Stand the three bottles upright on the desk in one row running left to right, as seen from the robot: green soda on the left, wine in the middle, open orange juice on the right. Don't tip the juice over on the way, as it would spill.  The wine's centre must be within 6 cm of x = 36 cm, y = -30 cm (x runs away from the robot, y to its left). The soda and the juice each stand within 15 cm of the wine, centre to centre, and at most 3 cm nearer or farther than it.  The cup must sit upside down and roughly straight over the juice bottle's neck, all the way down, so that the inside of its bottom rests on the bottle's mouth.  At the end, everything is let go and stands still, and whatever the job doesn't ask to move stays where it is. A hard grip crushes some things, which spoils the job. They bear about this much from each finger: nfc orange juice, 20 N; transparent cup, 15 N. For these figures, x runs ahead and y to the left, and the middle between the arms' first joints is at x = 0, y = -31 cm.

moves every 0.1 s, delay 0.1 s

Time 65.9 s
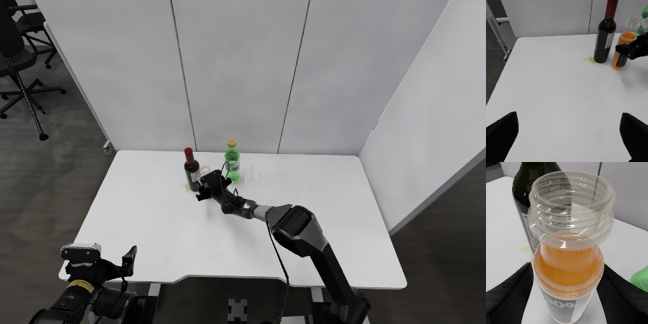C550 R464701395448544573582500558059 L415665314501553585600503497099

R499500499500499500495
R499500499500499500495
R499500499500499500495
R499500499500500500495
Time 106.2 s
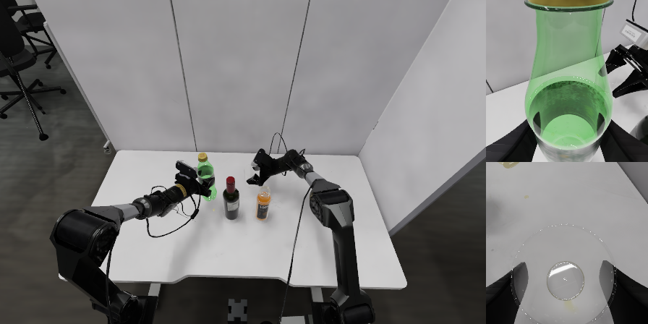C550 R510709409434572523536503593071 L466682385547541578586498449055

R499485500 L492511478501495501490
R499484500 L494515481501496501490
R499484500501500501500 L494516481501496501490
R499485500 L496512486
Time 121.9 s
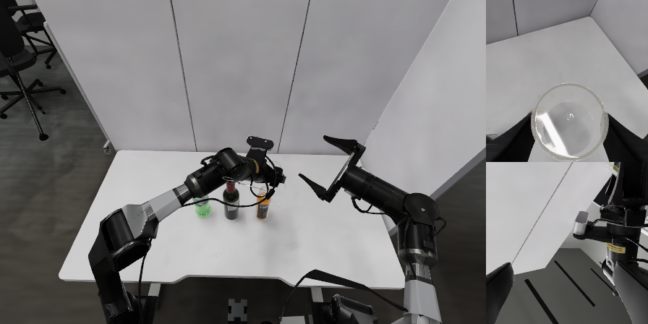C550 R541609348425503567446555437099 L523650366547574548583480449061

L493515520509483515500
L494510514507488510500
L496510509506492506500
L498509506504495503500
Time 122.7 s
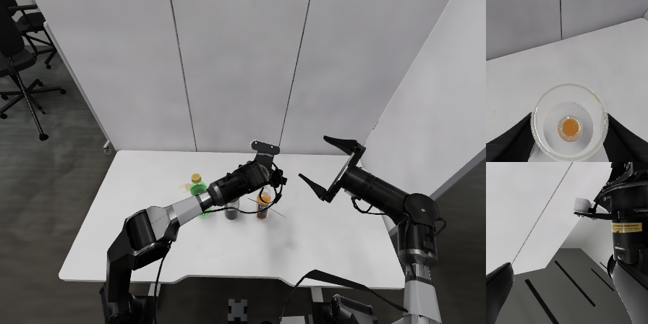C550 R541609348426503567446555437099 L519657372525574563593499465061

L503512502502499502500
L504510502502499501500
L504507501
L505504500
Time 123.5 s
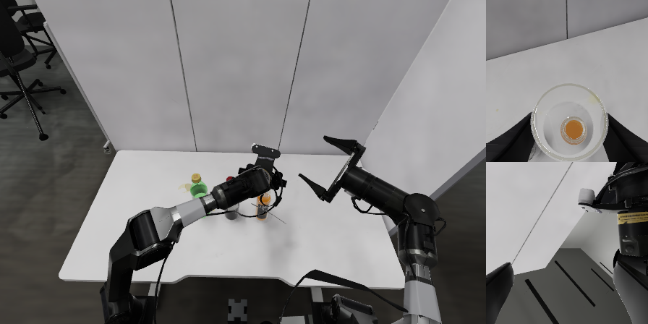C550 R541609348426503567446555437099 L519660373521573565594502467061

L502502500
hold
hold
hold
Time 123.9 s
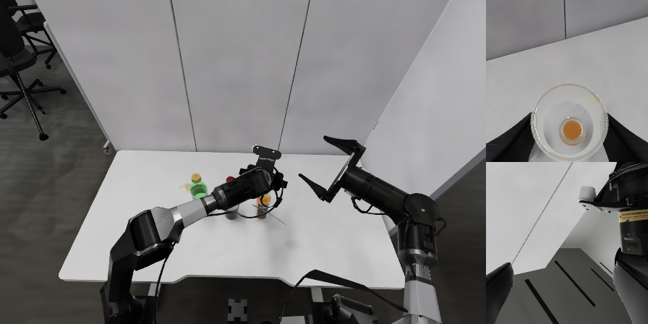C550 R541609348426503567446555437099 L520661373522573565594502467061

hold
L501506500
L503513499
L504525499
L504534499
L503539499
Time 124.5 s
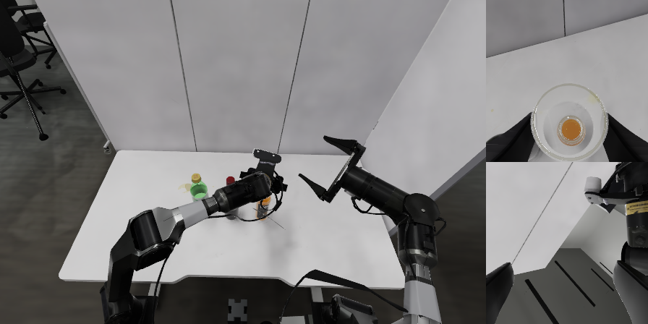C550 R541609348426503567446555437099 L520666372522573565594502467061

L503539500
L502526500
L502521500
L501518500
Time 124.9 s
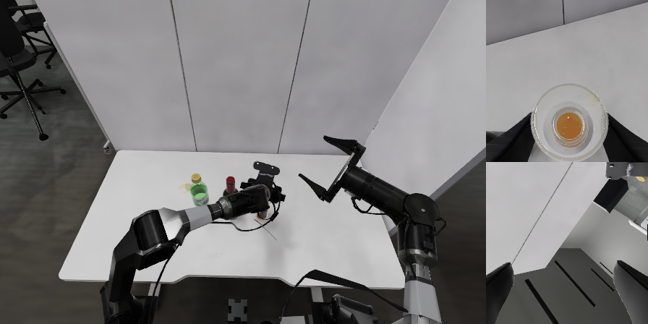C550 R541609348426503567446555437099 L521679372521573565594502467061

L501518501
L500517501
L500511500
L499508501
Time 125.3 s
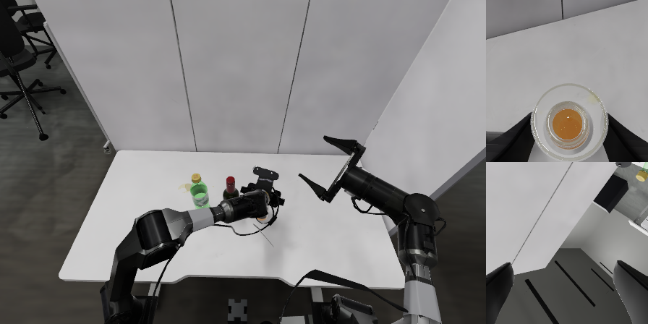C550 R541609348426503567446555437099 L521684372522573565594502466061

L500507501
L499508501
L499509501
L499510501
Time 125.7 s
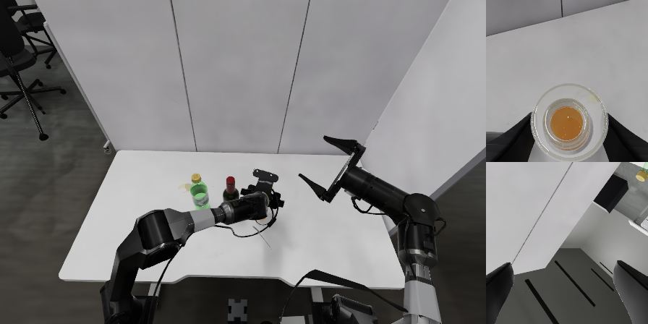C550 R541609348426503567446555437099 L521687372522573565594501466061

L499508501
L498506501
L498506500
L498506500
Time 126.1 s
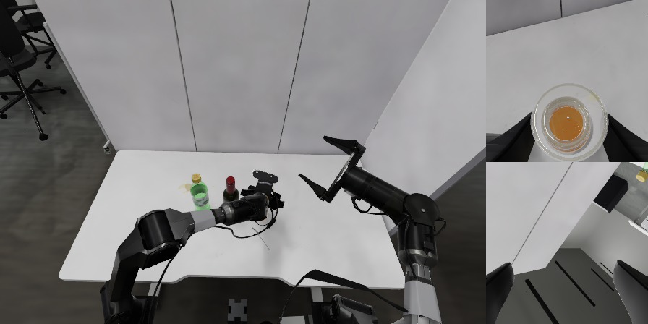C550 R541609348426503567446555437099 L521687372523572566594501466061

L498506500
L498506499
L498506500
L498506500
L498505500
L498505500
L498505500
L498505500
L498504500
L498504499
L498504499
L499504499
L499503499
L498503500
L498503500
L499503499
L499503499
L499503499
L499503500
L499503499
L499503499
L499503499500500501538
L498503500500500501538
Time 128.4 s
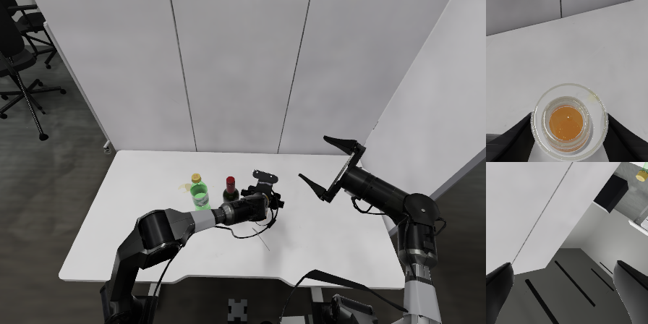C550 R541609348426503567446555437099 L521688372522572565594501466068

L500496501501500499524
L504480504503500496505
L505477504503500495500
L505480503503500496500
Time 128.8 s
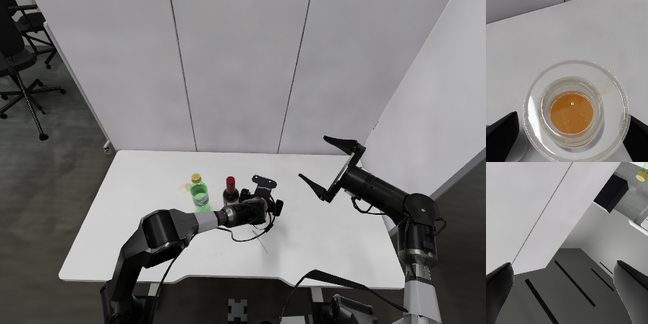C550 R541609348426503567446555437099 L519693371519575564594504467098

L504485503502500497500
L501486496
L498485489
L495476478
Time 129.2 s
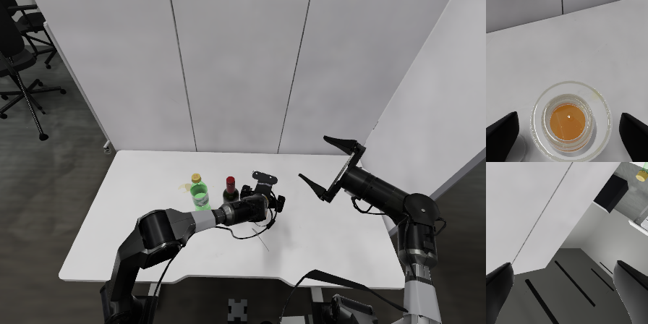C550 R541609348426503567446555437099 L521688372522572565594501467098

L492470468
L488469462
L486470461499501503500
L485467464499501503500
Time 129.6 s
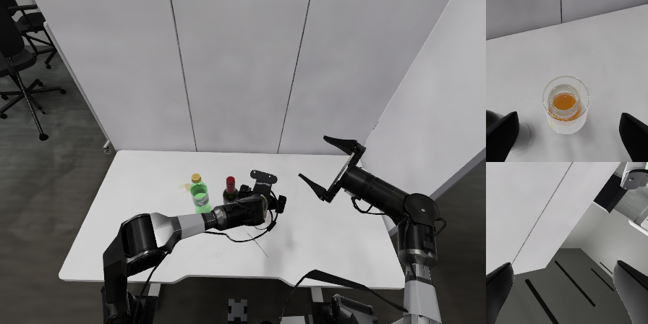C550 R541609348426503567446555437099 L519675363524571566594499467098

L486464467499501503500
L490477478499501503500
L495491487499501503500
L498501494499501503500
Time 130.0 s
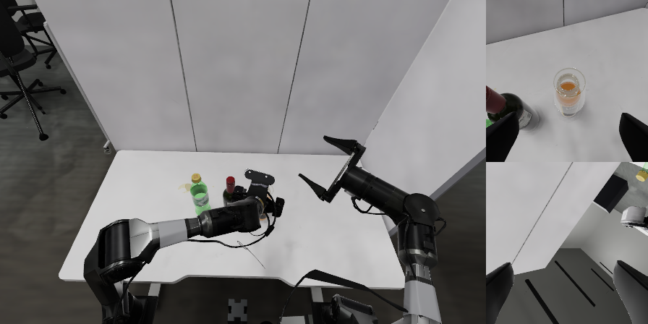C550 R541609348426503567446555437099 L515664355523571566594500467098

L500504496
L500503497
L501503497
L501503498
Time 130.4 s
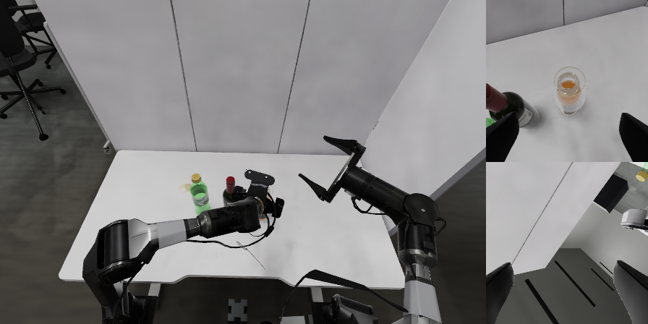C550 R541609348426503567446555437099 L515664354523572566594501467098

L501502498
L501502499
hold
L500502500
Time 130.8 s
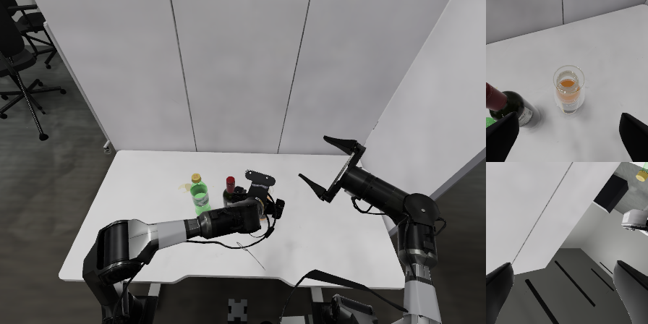C550 R541609348426503567446555437099 L515664353523572566594501466098

L500502501
hold
hold
hold
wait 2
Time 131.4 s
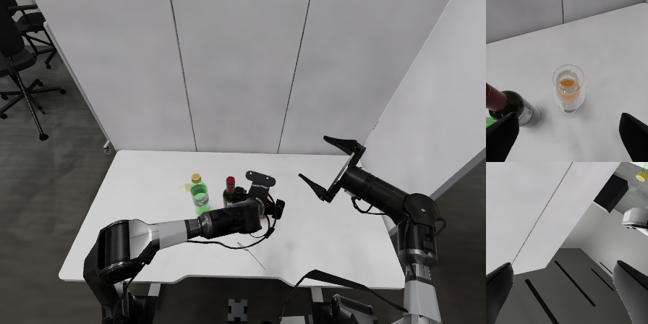C550 R541609348426503567446555437099 L515664353522572565594502466098

hold
hold
hold
hold
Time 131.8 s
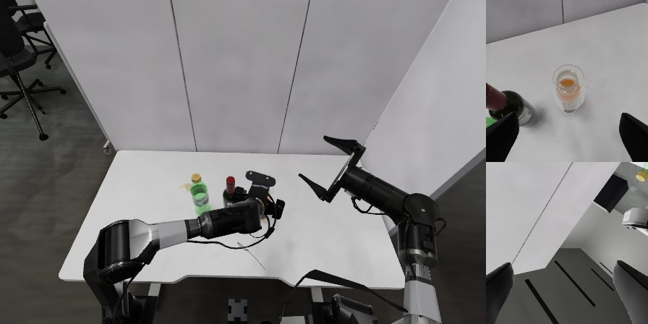C550 R541609348426503567446555437099 L515664353522572565594502466098

hold
hold
hold
hold
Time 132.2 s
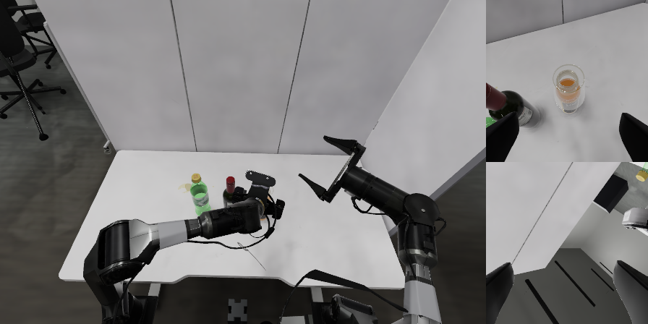C550 R541609348426503567446555437099 L515664353522572565594502466098

hold
hold
hold
hold
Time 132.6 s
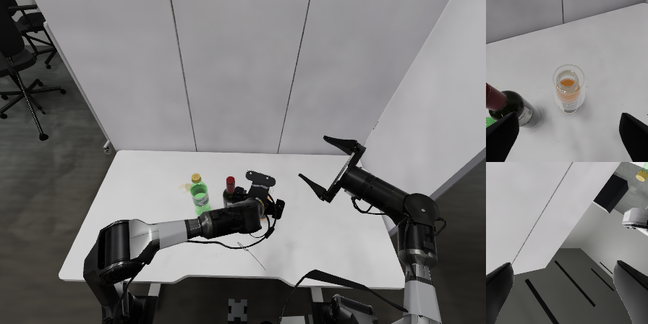C550 R541609348426503567446555437099 L515664353522572565594502466098

done
